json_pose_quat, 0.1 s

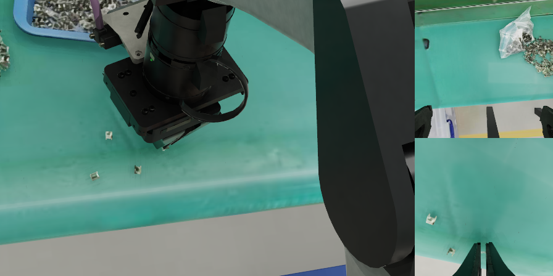R 319 -135 20, -14 -3 -99, 42 -91 -3, 4. L 275 277 316, 49 1 -87, 2 -100 -1, 90. Camera 3 3 714, 40 -23 -89, -9 -97 21
{"right": {"position": [0.319, -0.135, 0.020], "rotation": [0.001, -0.974, -0.215, 0.070], "gripper": 0.004}, "left": {"position": [0.275, 0.277, 0.316], "rotation": [0.005, -0.967, -0.008, -0.255], "gripper": 0.090}}

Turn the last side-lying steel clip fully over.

{"right": {"position": [0.312, -0.141, 0.017], "rotation": [-0.015, -0.972, -0.218, 0.087], "gripper": 0.000}, "left": {"position": [0.274, 0.277, 0.316]}}
